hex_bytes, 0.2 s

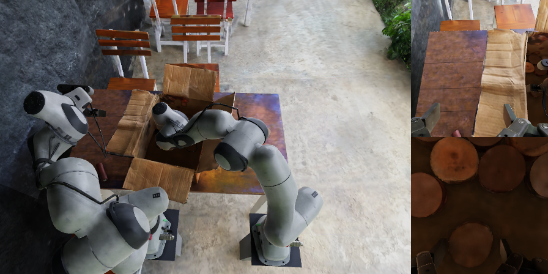R -203 1215 665, 1 99 10, 100 -1 -7, 75. L -480 852 589, 3 87 49, 100 0 -7, 87. Camera 1242, 0 87 49, 100 0 0

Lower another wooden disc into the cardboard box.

75D8127C4800800800226800800800800800800022
